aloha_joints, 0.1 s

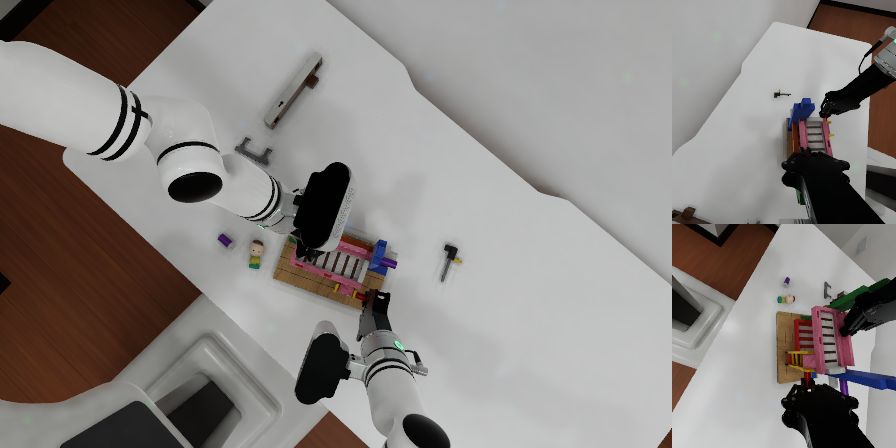R joints 65 82 1 94 37 -27 -183, 333 -76 109, 27 31 -91, 85 37 38, 11. L joints -91 -83 19 -81 30 -7 41, 360 38 145, 16 -37 -92, -92 -40 0, 7. Camera 319 -14 843, 9 9 -99, 68 -73 0
[-1.585, -1.455, 0.330, -1.420, 0.525, -0.130, 0.721, 0.11, 1.129, 1.438, 0.024, 1.636, 0.638, -0.467, -3.199, 0.17]

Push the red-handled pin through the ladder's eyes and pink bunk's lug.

[-1.585, -1.455, 0.330, -1.420, 0.525, -0.130, 0.721, 0.00, 1.131, 1.447, 0.029, 1.639, 0.633, -0.478, -3.195, 0.00]
